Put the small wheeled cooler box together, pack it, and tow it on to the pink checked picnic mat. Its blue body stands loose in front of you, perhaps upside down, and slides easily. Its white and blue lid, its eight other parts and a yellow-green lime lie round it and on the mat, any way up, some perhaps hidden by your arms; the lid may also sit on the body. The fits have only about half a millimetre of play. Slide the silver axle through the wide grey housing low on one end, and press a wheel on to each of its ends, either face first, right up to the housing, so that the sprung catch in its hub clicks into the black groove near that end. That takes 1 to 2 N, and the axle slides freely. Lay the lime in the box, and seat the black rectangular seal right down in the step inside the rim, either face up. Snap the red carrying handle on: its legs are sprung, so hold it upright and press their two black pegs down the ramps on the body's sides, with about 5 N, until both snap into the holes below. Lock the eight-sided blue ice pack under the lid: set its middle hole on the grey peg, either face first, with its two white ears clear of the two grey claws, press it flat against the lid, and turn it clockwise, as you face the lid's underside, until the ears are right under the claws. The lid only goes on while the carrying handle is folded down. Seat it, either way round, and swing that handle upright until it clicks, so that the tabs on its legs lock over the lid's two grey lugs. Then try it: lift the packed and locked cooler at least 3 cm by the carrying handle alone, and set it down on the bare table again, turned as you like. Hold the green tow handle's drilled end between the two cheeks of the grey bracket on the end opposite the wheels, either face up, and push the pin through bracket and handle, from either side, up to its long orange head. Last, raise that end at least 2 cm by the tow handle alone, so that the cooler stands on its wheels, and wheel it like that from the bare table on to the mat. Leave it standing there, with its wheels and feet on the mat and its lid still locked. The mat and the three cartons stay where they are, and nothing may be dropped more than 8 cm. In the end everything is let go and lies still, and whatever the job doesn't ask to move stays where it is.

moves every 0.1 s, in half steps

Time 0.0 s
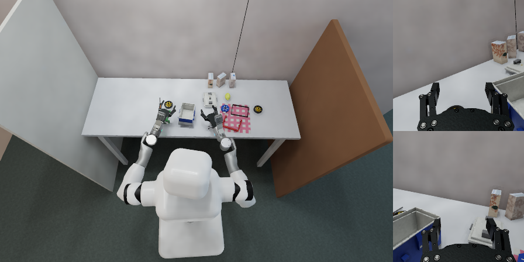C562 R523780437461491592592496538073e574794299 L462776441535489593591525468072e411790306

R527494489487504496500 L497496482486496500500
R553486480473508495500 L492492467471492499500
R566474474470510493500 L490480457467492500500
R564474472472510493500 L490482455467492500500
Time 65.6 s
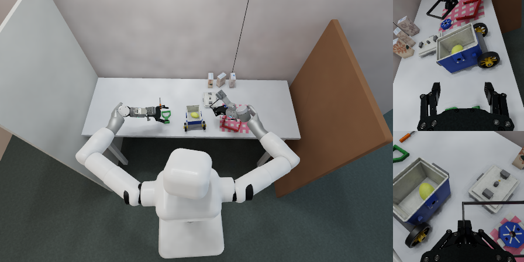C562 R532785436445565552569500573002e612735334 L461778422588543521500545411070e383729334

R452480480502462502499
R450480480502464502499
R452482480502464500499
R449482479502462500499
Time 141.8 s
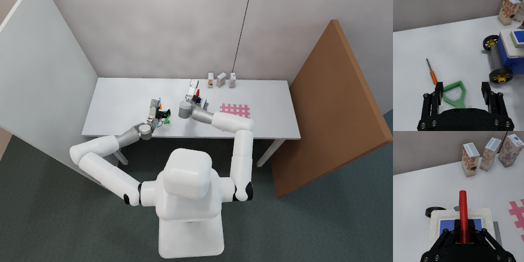C562 R506774454524559578596499471012e561720367 L454778432526543587596500472061e381718330

R499514504
R499508504
R499500504e496486499
R499498504e496484499
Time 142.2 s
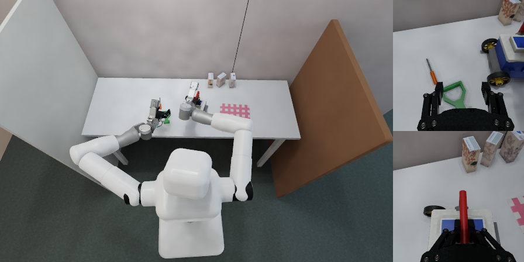C562 R506778454524559577596499471012e560721367 L454778432526543587596500472061e381718330

R499494506
R499498506
R499502504
R499502504502500502527
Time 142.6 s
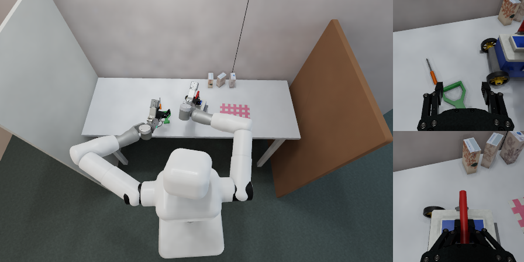C562 R506778455524558578596500471014e560720367 L454778432526543587596500472061e381718330

R498500502502500502527
R500500500500500500522
R500500500500498500506
hold
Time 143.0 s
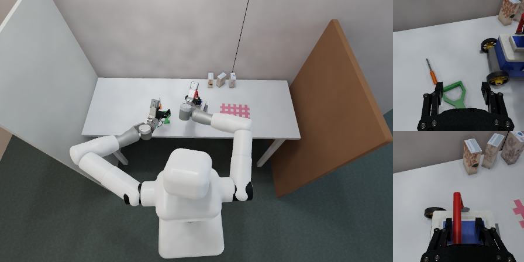C562 R506778455523558579596500472038e560720367 L454778432526543587596500472061e381718330

hold
hold
hold
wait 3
R501472492 L499518504498490500511
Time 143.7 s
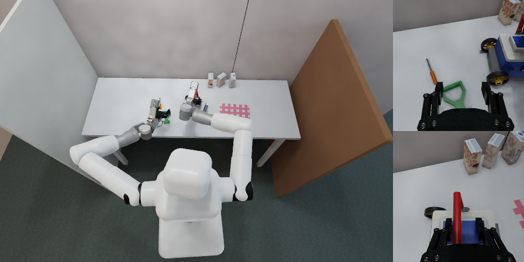C562 R506778455523558578596500472038e560720367 L453779433524543587596500473063e381718331

R499444482 L498534511496480501511
R497432482 L503542508494482501508
R523464484504494499500 L505544507494482501500
R556494484506488499500 L501546508494478501500
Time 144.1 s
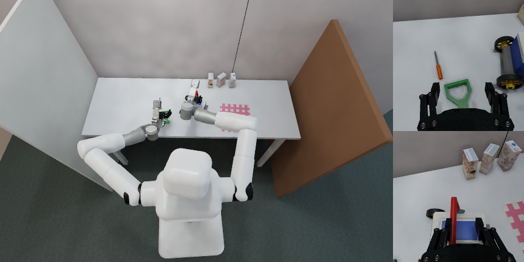C562 R507768452521556580597500474038e564715366 L453785435512545589599500486072e385720337

R564510484506488499500 L505542505494482499500
R562512483506488499500 L505542507494482499500
R564514481506488499500e573486467 L501544508496478501500
R564514483504490499500e567484466 L505542507496480501500
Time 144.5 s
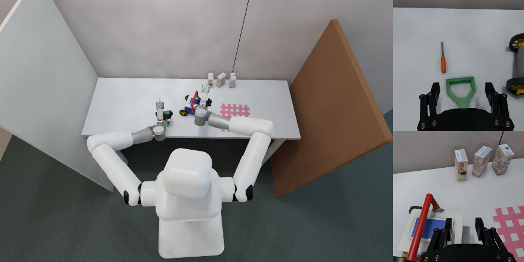C562 R522772448513553584599500484038e583714359 L453793437497548588600500504072e393725345

R562512485506488499500 L504548511494484501500e529538525
R566514484508488501500 L501550518496486501500e530540521
R566518482506490501500 L499552514496488499500
R564516483504488499500 L501532506496494499500
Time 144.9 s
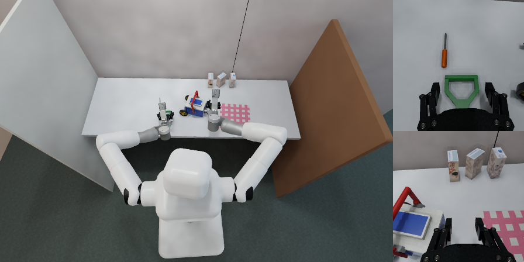C562 R534774445505548588600501494038e596714351 L453802440489550586599500513072e399731349

R564514483506488499500 L500512500
R562514485504490499500
R537510489
R531506492502496500500
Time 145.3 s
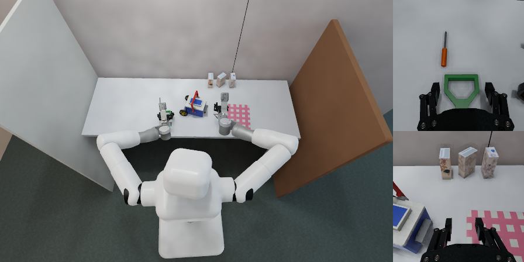C562 R544776443500546589600500500038e606715342 L453802440489550586599500513072e399731350

R527504493504494499500
R535508492502496500500
R525504493502496500500
R520504496502498500500
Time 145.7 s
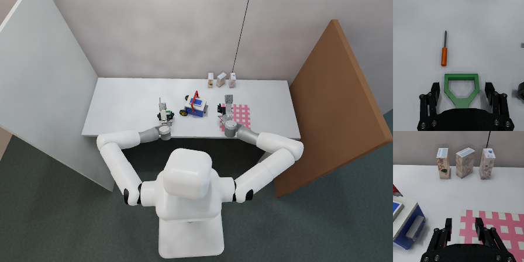C562 R550778442497544590600500504038e610716336 L453803440489551586599500513072e399731350

R516504497502498500500
R513502496502496500500
R515502495
R516502497502498502500
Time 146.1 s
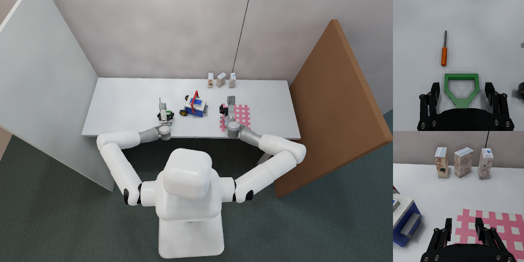C562 R552778441495543590600499506038e612717334 L453803440489551585599500513072e399731350

R512502498
R508502499
hold
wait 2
L500512510
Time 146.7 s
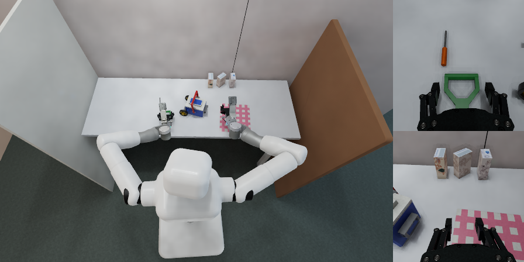C562 R554778441494542590600500506038e613717332 L453803440489551585599500513072e399731350

L498526521
L498532523
L498534521
L500524512
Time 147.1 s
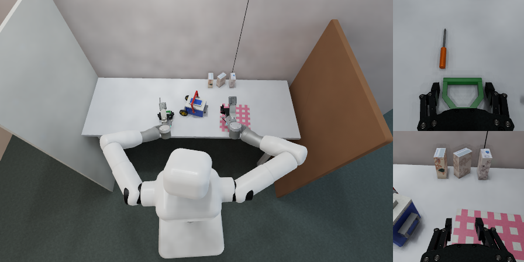C562 R554778441494542590600500506038e613717332 L452808445488551585599500514072e402735351

L501516506
L503506504
hold
L502500500502502502460
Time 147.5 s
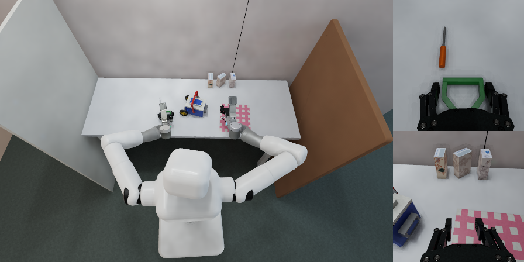C562 R554778441494542590600500506038e613717332 L452810445488550586599500513068e402736351

L502500500502502502460
L502502500500502500460
L502502500500500500460
L500502498500500500460
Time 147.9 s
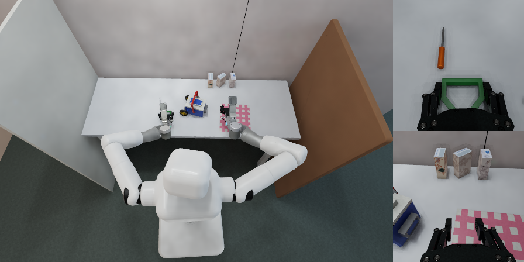C562 R554778441494542590600500506038e613717332 L452809445489550586599500513064e402735351

hold
hold
L507486493500512500490
L516470485500522500490
L517472483500530500490
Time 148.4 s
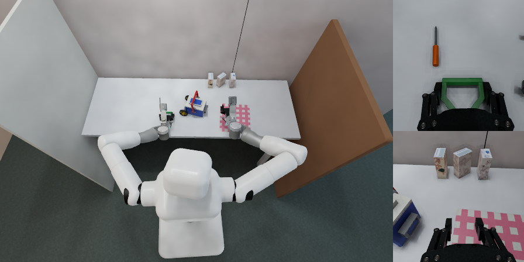C562 R554778441494542590600500506038e613717332 L455808443499551586600500501064e399733349

L522480486502536500490
L519490482502536502490
L519490482502536500490e466494471
L521490482502536500490e468496471
